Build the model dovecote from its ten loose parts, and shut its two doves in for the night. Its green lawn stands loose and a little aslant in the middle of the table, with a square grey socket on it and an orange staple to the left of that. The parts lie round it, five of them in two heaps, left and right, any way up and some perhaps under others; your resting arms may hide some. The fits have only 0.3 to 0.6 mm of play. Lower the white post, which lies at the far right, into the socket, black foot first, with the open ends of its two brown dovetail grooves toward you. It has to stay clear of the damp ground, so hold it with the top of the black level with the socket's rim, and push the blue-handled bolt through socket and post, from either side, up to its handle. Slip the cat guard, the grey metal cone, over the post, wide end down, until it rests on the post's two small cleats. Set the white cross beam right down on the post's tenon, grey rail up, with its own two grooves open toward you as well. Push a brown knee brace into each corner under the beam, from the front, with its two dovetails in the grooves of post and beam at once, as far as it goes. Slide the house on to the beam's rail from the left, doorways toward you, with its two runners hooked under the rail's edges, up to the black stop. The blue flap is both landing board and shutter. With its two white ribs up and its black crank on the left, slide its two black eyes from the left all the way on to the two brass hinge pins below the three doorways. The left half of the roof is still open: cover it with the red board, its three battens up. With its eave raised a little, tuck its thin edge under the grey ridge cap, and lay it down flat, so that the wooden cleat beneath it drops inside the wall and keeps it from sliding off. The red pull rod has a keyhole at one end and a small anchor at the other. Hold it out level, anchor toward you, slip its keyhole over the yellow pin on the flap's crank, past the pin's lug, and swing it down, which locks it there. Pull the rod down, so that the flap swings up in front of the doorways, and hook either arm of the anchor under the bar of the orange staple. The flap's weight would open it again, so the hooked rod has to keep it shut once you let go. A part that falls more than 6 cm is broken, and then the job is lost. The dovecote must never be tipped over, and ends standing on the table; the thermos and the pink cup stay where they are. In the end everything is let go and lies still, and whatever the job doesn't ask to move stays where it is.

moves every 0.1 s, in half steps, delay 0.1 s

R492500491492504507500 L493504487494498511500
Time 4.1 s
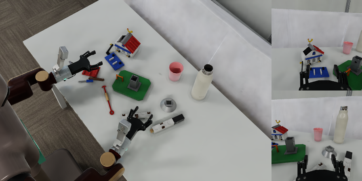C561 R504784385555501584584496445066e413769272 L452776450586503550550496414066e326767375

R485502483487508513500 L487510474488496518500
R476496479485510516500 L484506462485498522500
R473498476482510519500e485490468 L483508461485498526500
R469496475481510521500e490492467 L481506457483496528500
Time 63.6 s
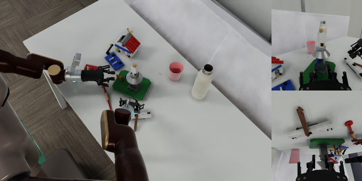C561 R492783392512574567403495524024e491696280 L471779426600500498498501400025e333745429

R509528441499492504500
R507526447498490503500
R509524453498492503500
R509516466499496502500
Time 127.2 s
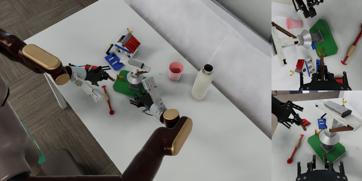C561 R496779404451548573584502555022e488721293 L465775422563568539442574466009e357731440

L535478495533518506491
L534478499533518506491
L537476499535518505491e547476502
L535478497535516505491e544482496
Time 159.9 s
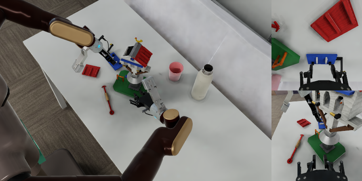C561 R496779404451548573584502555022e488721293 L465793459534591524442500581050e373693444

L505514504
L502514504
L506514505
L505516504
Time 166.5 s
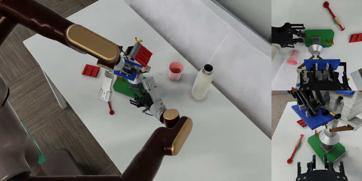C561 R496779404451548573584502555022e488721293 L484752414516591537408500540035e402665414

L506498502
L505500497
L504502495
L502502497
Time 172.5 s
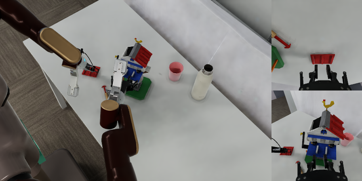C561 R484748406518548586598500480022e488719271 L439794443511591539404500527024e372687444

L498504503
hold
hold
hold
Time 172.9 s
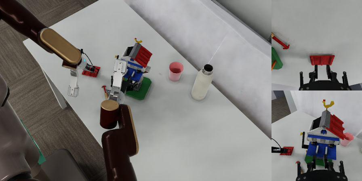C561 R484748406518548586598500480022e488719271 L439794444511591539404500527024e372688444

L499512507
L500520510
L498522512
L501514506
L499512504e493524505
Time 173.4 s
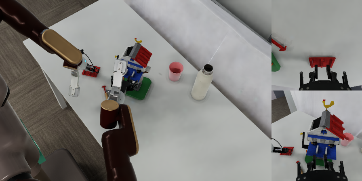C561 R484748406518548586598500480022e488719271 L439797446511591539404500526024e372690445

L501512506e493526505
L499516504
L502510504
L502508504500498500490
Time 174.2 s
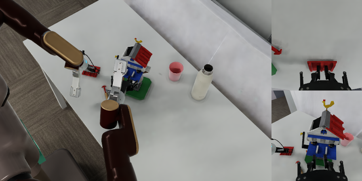C561 R484748406518548586598500480022e488719271 L439801447510591540403500526011e372694445

L500502500500500500489e493510502
L498502499500500500495
L497500500500500500495
L497500500500500500495
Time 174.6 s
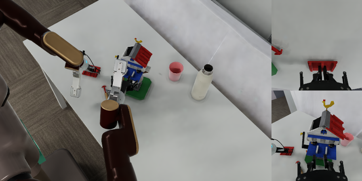C561 R484748406518548586598500480022e488719271 L440801447511591540404500526005e371695445

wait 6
L501488498
L500474497
L502462494500506497495
L504458488501512496495
L501456480503520492495
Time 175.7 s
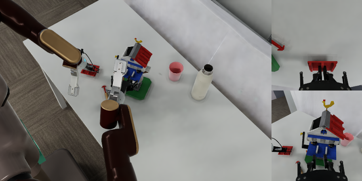C561 R484748406518548586598500480022e488719271 L439795446513591540405501530005e367692446

L497454472503528490495
L495452465504532488495
L497450462506536487495
L498454460504536488495e438498504
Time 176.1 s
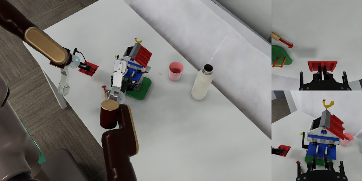C561 R484748406518548586598500480022e488719271 L438785439530588538414507551005e358688447

L497456465504532488495e436510503
L503454467504534488495
L511452470504536488495
L519450479506536487495
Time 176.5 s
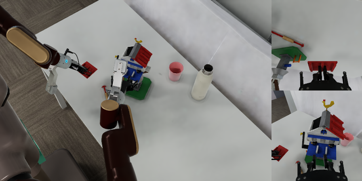C561 R484748406518548586598500480022e488719271 L439776433546583531431511572005e345688447

L522450485506536487495e443518495
L527450488506534487495e448522495
L531452489504534485495
L530452491504534488495
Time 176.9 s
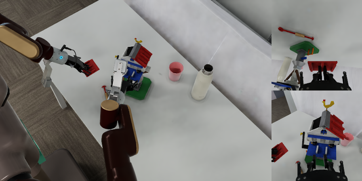C561 R484748406518548586598500480022e488719271 L444767429560577519455514588005e335689446

L528452497506532489495
L533450500506532487495
L533450500506532487495
L539450505507532485495
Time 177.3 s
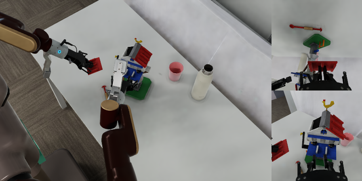C561 R484748406518548586598500480022e488719271 L450758427570572505480513597005e331689445

L547448509507534485495
L550452517507532488495
L554452519507530488495e529496508
L559452522507532488495e539496508
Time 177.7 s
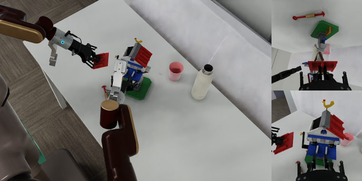C561 R484748406518548586598500480022e488719271 L460748428576564489506509599005e334687445

L565454524504534488495
L565456524506532489495
L565458524506528489495
L550470517503520492495
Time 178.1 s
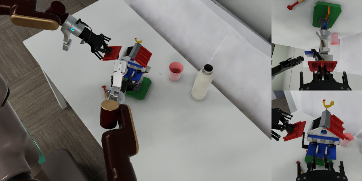C561 R484748406518548586598500480022e488719271 L472739431576559472532505595005e343685446

L534482512504510495495
L523490506502506497495
L519490502501506496495
L513492503
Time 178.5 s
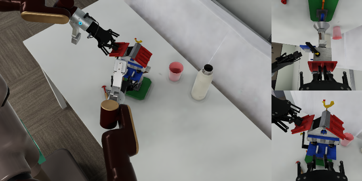C561 R484748406518548586598500480022e488719271 L478737432575557468538503593005e350684446

L513496500
L515496497500502500495
L518496496
L517494498501502498495
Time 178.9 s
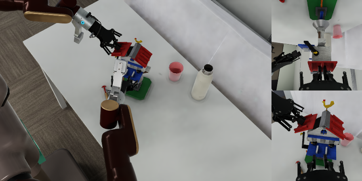C561 R484748406518548586598500480022e488719271 L480736432575557467538502592006e352683446

L510496497
L506496499
L503498500
L503498500
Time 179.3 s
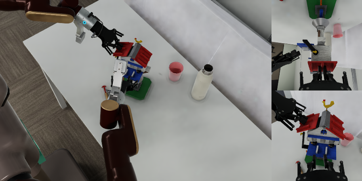C561 R484748406518548586598500480022e488719271 L481736431575557467539502592006e354683446

hold
L503496500
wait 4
L504502498
L507504495502500497495
L511502493
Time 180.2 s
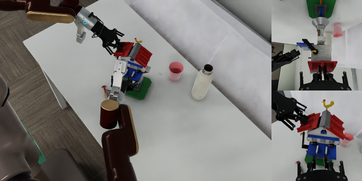C561 R484748406518548586598500480022e488719271 L482736431576556468539500592006e354683446

L509502489501500498495
L509498492
L509496492500500497495
L509494495
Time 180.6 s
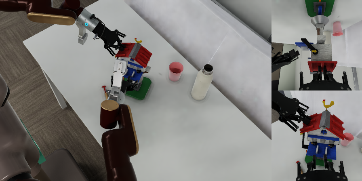C561 R484748406518548586598500480022e488719271 L484736430577556468539499592006e356683446

L508496496
L507496498
L505496497
L504498498
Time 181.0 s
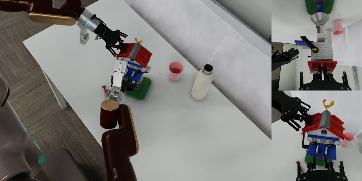C561 R484748406518548586598500480022e488719271 L485735429577555468539499592006e357683446

hold
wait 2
L503500500498500496495
L503502500496500492495
L502504501496500492495
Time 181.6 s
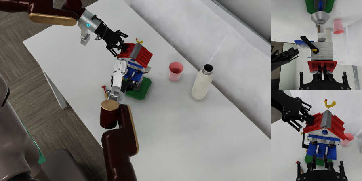C561 R484748406518548586598500480022e488719271 L486735429578553467539499592006e356684446

L500504500496500492495
L500504500496500492495
L500504500496500492495
L500500500500500500495
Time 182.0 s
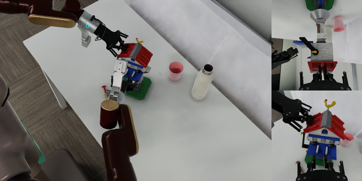C561 R484748406518548586598500480022e488719271 L486735429581548466539499592005e355686447

L500500500500500500495
hold
hold
hold
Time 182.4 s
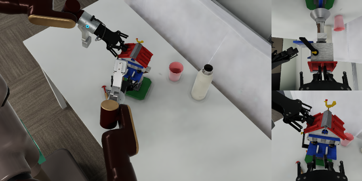C561 R484748406518548586598500480022e488719271 L486735429581548466539499592005e355686447

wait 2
L501500498498500496495
L503502500496500492495
L501504498497500490495
L501504498496500492495
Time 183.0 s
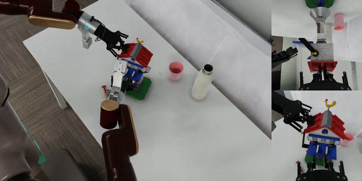C561 R484748406518548586598500480022e488719271 L487736429583544465539499592005e355687447

L501502498496500492495
L500500500500500500495
L500500500500500500495
hold
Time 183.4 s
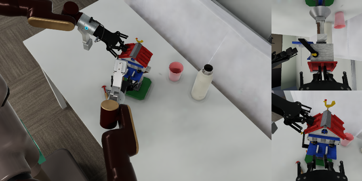C561 R484748406518548586598500480022e488719271 L487736429584541465539499592005e354689447

hold
hold
hold
L499500502500500500514
L497498500500500500514
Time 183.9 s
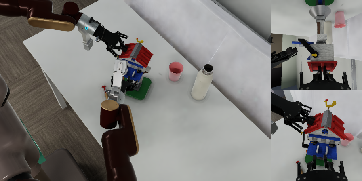C561 R484748406518548586598500480022e488719271 L487736429584541465539499592007e354689447

L496498502500500500511
L494500501
hold
hold
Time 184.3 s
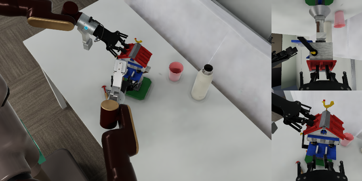C561 R484748406518548586598500480022e488719271 L486735430584541465539499592018e353689447

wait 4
R514500483 L489494504
R527500466 L477488510
R544500448 L473490509500498500500
R546500442 L472494506499496502500
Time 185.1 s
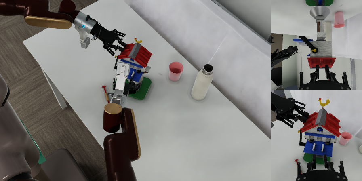C561 R488748400517548586598500480022e487717265 L482734431584541465538499592018e349688447

R539502454 L479496501499496502500
R539502454 L480500497496490502514
R541502448 L475508490493486505514
R545502446 L474510487495488506508
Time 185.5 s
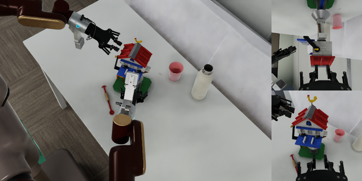C561 R496748390517548586598500481022e484713255 L477735431586542470532503595030e343689447

R540502453 L473518479494480508500
R538502456 L468530470490470510500
R525502471 L462536457488468511500
R512502489 L462538455487468513500
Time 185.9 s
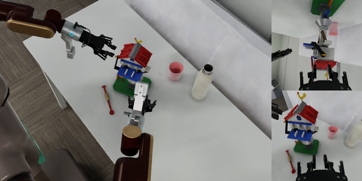C561 R503748382518548586598500480022e481710248 L471739427587547486511510599031e337691446

L462540455487470513500
L462538457487468513500
L465538460487468513500
L469538458487470513500e523518506
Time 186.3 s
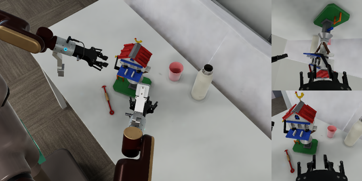C561 R503748382518548586598500480022e480710247 L464747420584554503484519597031e337693446

L476538463487468513500e537518509
L480540467487468513500
L484540472487468513500
L487538477487468513500
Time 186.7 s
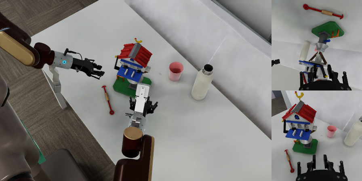C561 R503748382518548586598500480022e480710247 L459755415576563519458524587031e346695448

L492536478488470511500
L493536479488470511500
L492538484488468511500
L492538484488468511500
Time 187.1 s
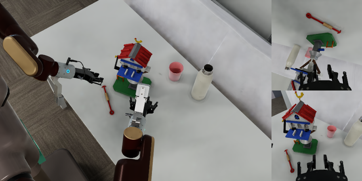C561 R503748382518548586598500480022e480710247 L457763412564570530436527572031e360696447

L491540483489468514500
L492538484489466514500e577490480
L495538483487466513500e574482477
L496534489490466513500
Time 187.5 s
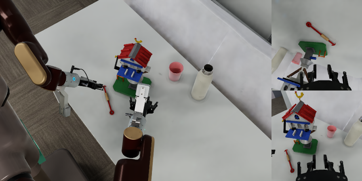C561 R503748382518548586598500480022e480710247 L455771408548579537418525552031e375697444

L498536493490464513500
L502538491488466511500
L508538499488466511500
L510538503489464514500e548498472
